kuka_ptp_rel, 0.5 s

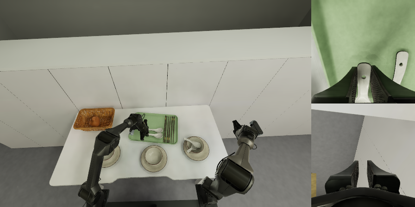R joints -41 79 -56 1 40 37, 262 -537 211, 38 -32 -87, 92 23 32, 14. L joints -27 133 -98 -17 54 -101, 393 31 33, -3 -26 -96, 99 -17 2, 15. Camera -115 -40 987, 65 0 -76, -4 -100 -3

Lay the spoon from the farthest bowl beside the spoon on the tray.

R: GRIP(13.2)
L: PTP_REL {A1 0.14, A2 0.23, A3 0.68, A4 -0.35, A5 -1.02, A6 0.45}
L: GRIP(0.0)
